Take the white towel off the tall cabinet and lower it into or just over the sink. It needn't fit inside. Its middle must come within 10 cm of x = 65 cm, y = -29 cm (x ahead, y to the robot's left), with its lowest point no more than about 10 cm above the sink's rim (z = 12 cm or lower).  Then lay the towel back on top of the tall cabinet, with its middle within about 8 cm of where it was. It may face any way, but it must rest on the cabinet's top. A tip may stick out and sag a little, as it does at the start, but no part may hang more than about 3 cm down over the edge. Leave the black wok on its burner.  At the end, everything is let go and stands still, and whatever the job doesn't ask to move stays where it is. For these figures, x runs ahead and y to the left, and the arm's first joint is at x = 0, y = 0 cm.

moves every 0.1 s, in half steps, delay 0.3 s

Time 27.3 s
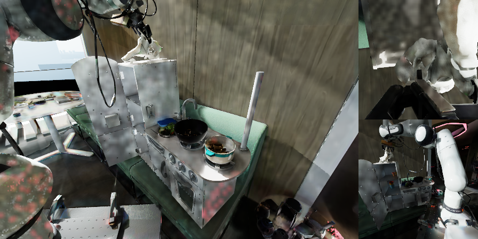C526 R456493486527577558425478563056e425483336

R508530475494502508490
R511528479494502508490
R510526480495502506490
R509526482495502506490
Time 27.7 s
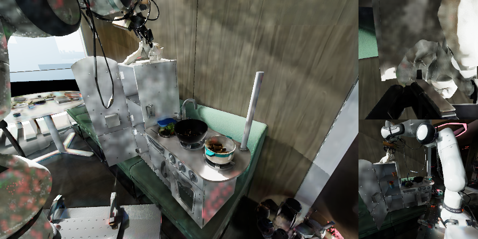C526 R458497484524579556427477564056e425481334

R509526482495502506490
R509524482495502506490
R507518486496502504490
R506512488
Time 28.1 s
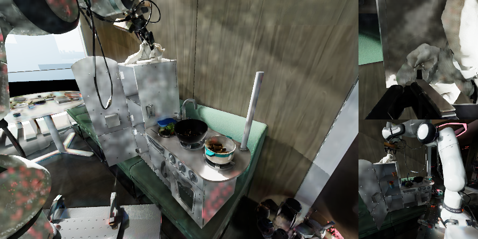C526 R459499482523581554428476565056e426481333

R503508490
R503508490
R503506490
R505506491
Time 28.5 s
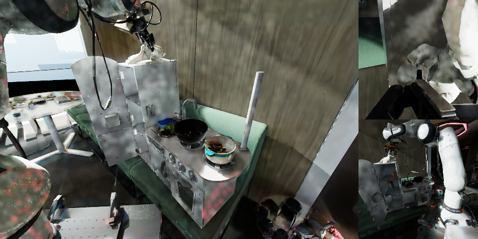C526 R459501481522581554429476566056e426480332

R504506493
R503504495
R500502496
hold
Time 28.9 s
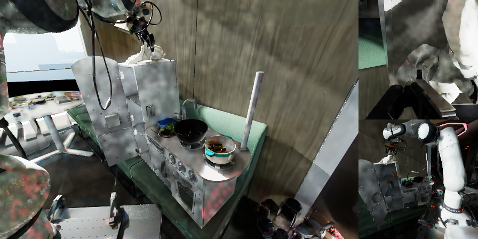C526 R459501481522582553429476566056e426480332

hold
hold
hold
hold
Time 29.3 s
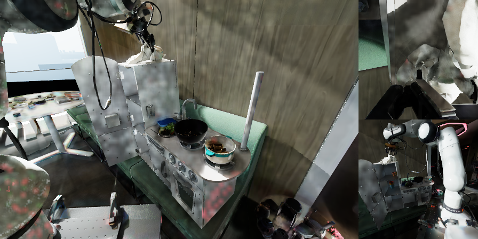C526 R459502480522582553429476567056e426480332

R501500503500500500534
R501500503500500500534
R501500503500500500534
R501500503502500501525
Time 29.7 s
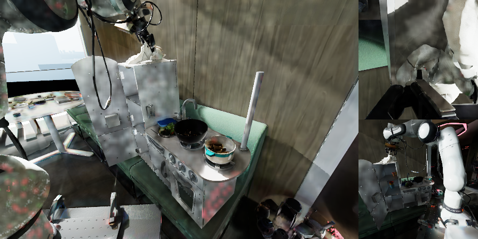C526 R459502480522582553429476567056e426480332

R501500503502500501517
R501500503500500500508
hold
hold
